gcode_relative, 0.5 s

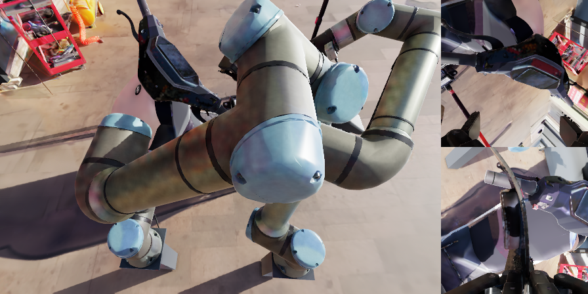R 565 -229 1042, 0 76 -65, 23 63 74, 6. L 309 -44 1193, 72 42 -55, 6 75 66, 88. Camera -133 -32 1568, 54 4 -84, 6 -100 -1

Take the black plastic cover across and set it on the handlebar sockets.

T1 G91 G1 X-38.1 Y44.7 Z26.2 A-7.3 B1.6 C-4.0 S0.1
